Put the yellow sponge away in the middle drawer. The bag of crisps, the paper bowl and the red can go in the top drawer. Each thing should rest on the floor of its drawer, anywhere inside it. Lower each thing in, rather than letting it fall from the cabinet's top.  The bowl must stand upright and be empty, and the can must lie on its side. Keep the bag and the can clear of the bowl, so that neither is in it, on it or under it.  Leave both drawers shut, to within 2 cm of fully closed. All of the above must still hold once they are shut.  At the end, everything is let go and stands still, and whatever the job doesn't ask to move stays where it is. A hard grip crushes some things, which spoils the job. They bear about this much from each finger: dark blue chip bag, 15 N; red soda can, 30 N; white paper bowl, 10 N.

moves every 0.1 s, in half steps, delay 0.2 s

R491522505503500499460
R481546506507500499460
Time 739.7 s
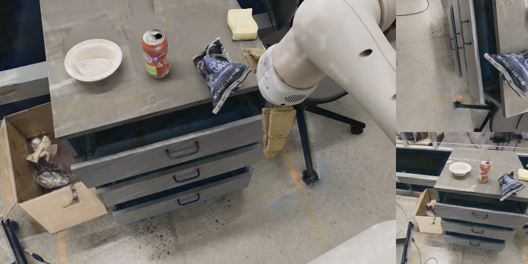C559 R527629338475595520516525404192e579592241

R471578508511498496460
R466594510514498494460
R459610511516498495460
R456616512518498495460
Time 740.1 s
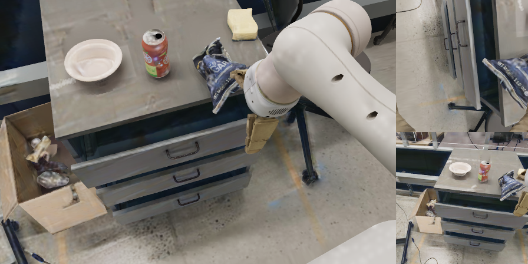C559 R522641341476593526517531406139e579591239

R457618510517498493460
R454618508517498493460
R447618507516496495460
R444622506514496494467
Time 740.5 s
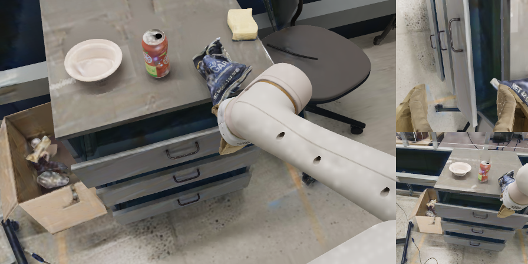C559 R513664345479590539518543412077e578591239

R442622505514496494482
R437622502514494494494
R445616508512494495500
R449612517507494495500
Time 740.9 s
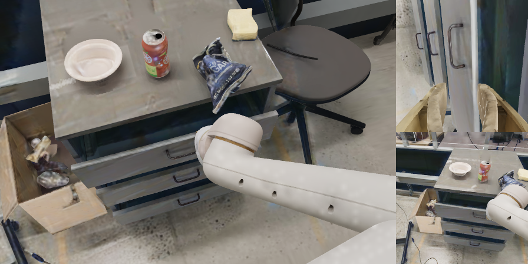C559 R503687348482584551520554418037e574593248

R463594524503496495500
R471580523
R484558523
R489544522
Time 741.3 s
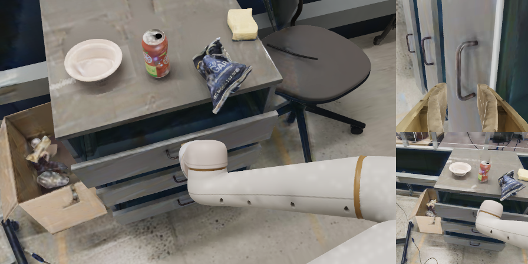C559 R495705352483582555524558422037e568596263

R492522512
R495510502
hold
hold
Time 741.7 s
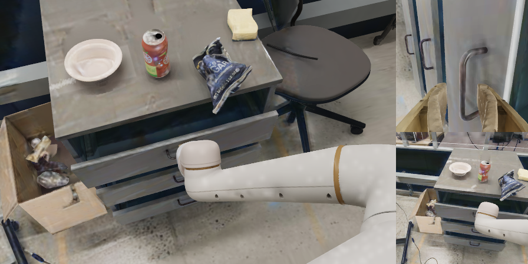C559 R493712355483582555524557421037e565599270

R498502499502500501464
R498500499502500501464
R500502496500498500478
R499500497499500502494
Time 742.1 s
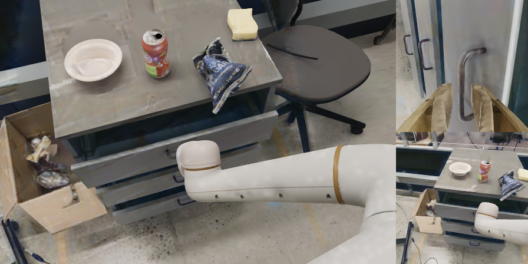C559 R493712356483582555524558422015e565599270

R501500489499500502494
R504502482499500502494
R509500464
R513500451
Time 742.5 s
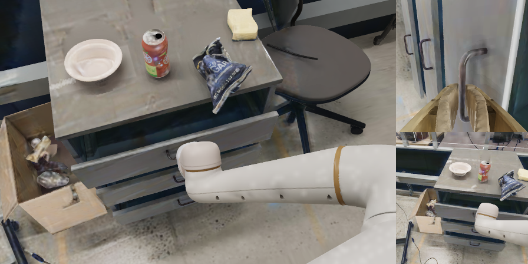C559 R493713355483582555525558422007e565599269

R522500428
R527500413
R531500401
R531500397
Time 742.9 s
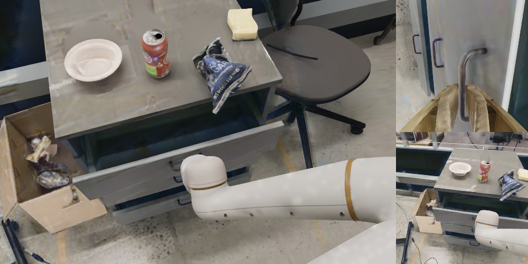C559 R497713344483582555524558422007e568596261

R532500395
R532500395
R530500403
R527502409
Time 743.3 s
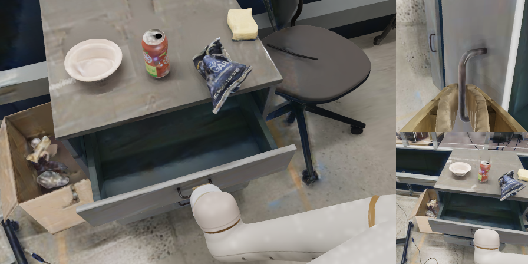C559 R503713324483582555524558422007e572592245

R520502427
R517502444
R511502461
R507502472
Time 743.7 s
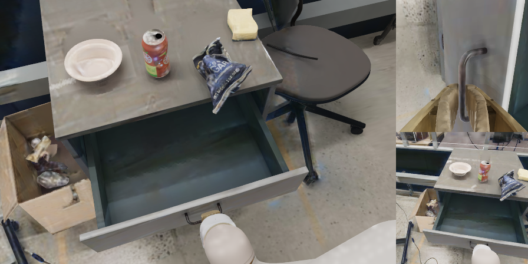C559 R508713308483582555524558422007e573590227

R503502486
R499502493
R497502496
R497502496
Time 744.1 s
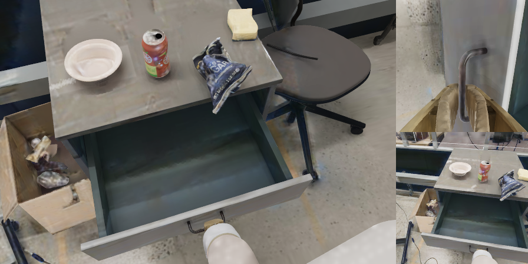C559 R510713304483582555524558422007e573589221

R497502496
R497502496
R497502496
R497502496
R497502496
R497502496
R497502496
R497502496
R497502496
R504476482500498500540
R510448467500498500540
R509418500505488494540
R505410531508476488540
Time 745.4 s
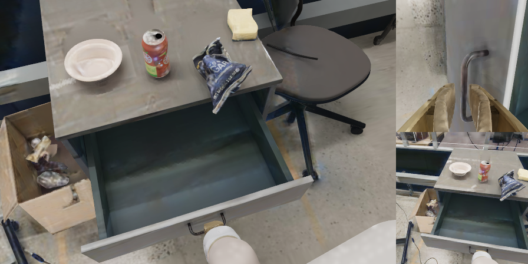C559 R510711300482583553526556421026e573589217

R498408566508464484540
R498440553505476489540
R492440565502470487528
R492420588505452476514
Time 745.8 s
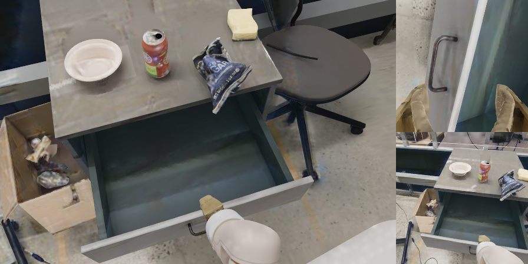C559 R510694307480582553545556430089e577590207

R485404606505446476500
R483406606504448478500
R483408606505448476500
R487408607505446476500
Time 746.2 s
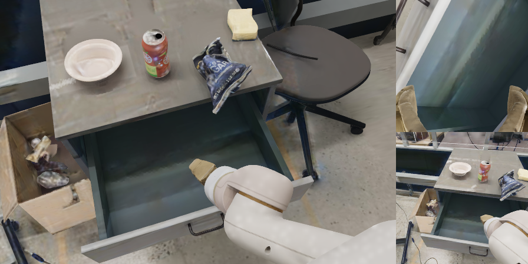C559 R509678324477584548574548453109e580590218

R487410607503446475500
R500416614504446473500
R505422616506444474500
R521430620504446473500
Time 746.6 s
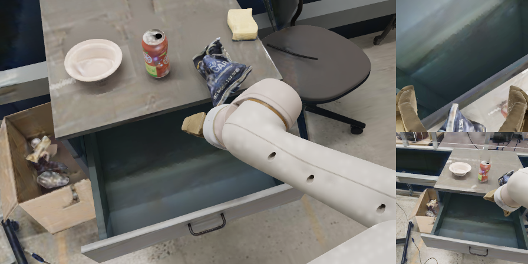C559 R508658344475587542594532490109e578591237

R530436620504446473500
R540448618503448475500
R546458614503452475500
R539476588503466481500
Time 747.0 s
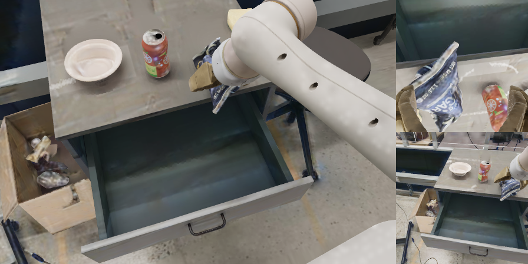C559 R514642367477591535594512531109e571594258

R525490562502478487500
R515498532501490494500
R506502514
R504504502
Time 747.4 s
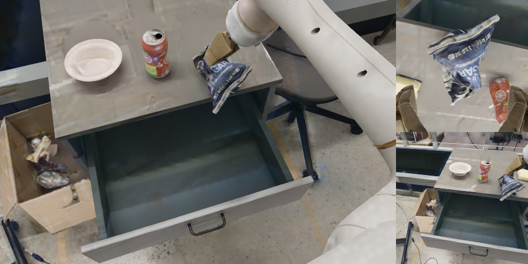C559 R520636382479592532585501553109e564599273

R504502500
R504500500
R504500502
R504500502
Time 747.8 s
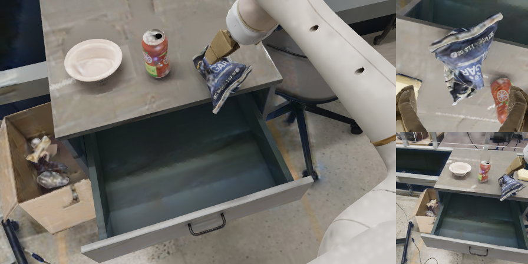C559 R520636383479593532585501553109e564599274

R504500502
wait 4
R496522507500500500495
R490544515500500500495
R483570521498500499495
R481582524498500499495
R483576521498500499495
R488566519498500499495
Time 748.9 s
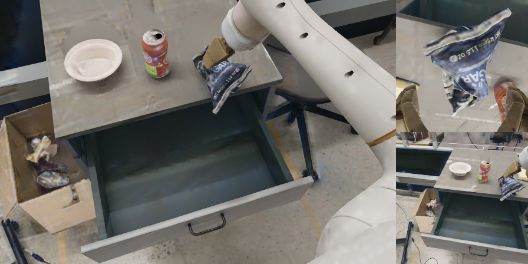C559 R518645386480592533585500553103e563600276

R490552515498500499495
R492546512498502499495
R495526506499500502495
R499510502499500502495
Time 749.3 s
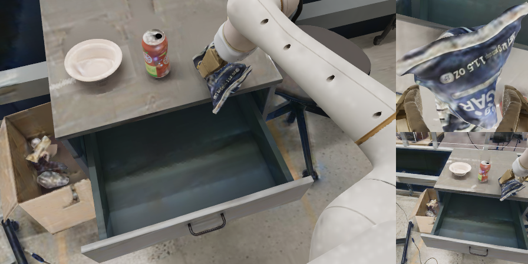C559 R516657390480593532585500553096e563602279

R503502499500500500495
R500502500500500500495
R498502499500500500495
R498500499500500500495
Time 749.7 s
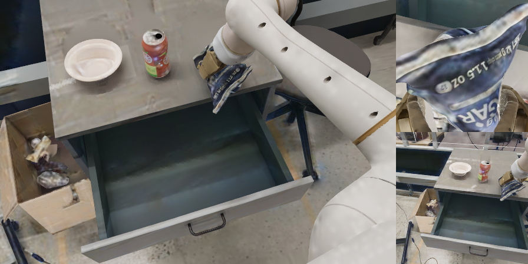C559 R515659391480593532585500553090e563603280

R498500499500500500495
R500500500500500500495
R500500500500500500495
R500500500500500500495
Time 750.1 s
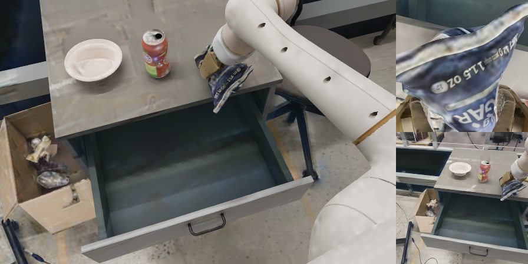C559 R515659391480593532585500553083e563603280

R500500500500500500495
R500500500500500500495
R500500500500500500495
R500500500500500500495
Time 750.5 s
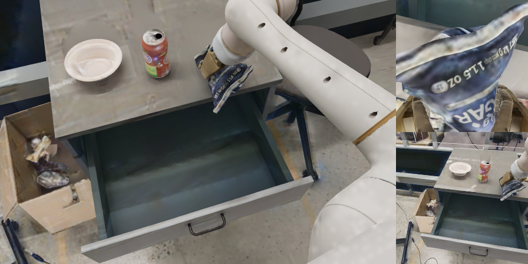C559 R515659391480593532585500553077e563603280

R500500500500500500495
R500500500500500500495
R500500500500500500495
R500500500500500500507
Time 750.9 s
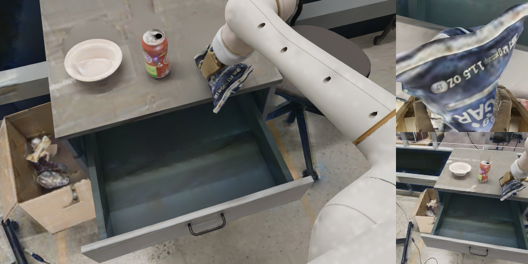C559 R515659391480593532585500553074e563603280

R504478496
R506458492
R511438483
R510434476
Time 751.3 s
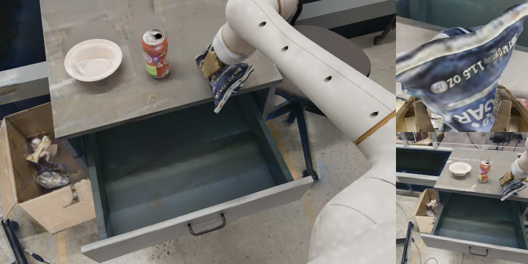C559 R516657390480593532585500553074e563602279

R509444478
R505460485
R500480491
R497490496
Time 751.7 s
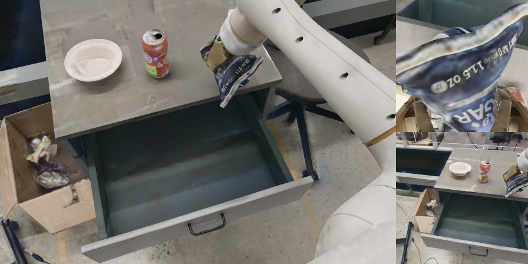C559 R519647386480593532585500553074e564601276

R496496498
R496498500
R496498500
hold
hold
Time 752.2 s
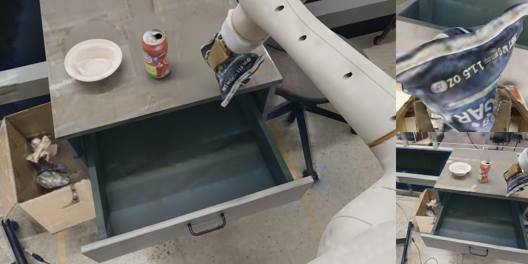C559 R519645385480593532585500553074e564600275

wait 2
R491496473
R485494446
R471486410
R466484387
